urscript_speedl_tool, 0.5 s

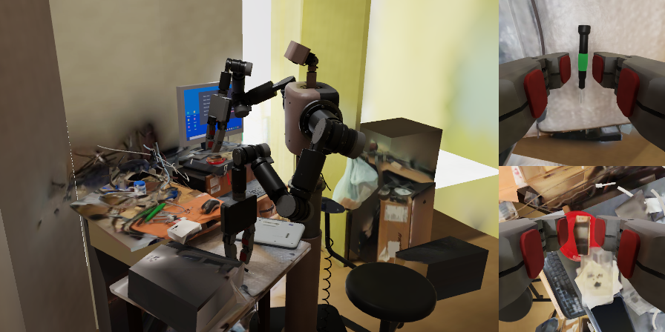R -181 675 2084, -20 97 -12, -51 1 86, 43. L -36 900 1419, 0 100 0, 70 0 71, 36. Camera 919, 0 34 94, 100 0 0

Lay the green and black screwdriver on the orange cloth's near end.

speedl(in_tool([0.000, 0.000, 0.000, 0.00, 0.00, 0.00]), a=5) # right
rq_move(151) # right
speedl(in_tool([-0.004, -0.002, 0.011, 0.00, 0.00, 0.00]), a=5) # left
rq_move(170) # left
